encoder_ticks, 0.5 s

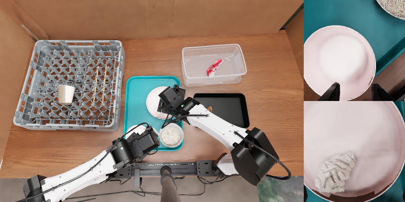R joints 40 93 58 -37 7 54, 283 -44 98, 34 13 -93, -21 -96 -21, 86. L joints -62 58 40 -59 -12 -14, 116 98 126, 28 -11 -95, -73 -67 -14, 31. Camera 38 30 914, 32 2 -95, -3 -100 -3
2509,3100,2704,1632,2124,2657,86,1341,2707,2508,1380,1909,1894,31

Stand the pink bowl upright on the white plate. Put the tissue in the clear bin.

2538,3071,2680,1664,2121,2672,86,1287,2721,2482,1392,1879,1844,32
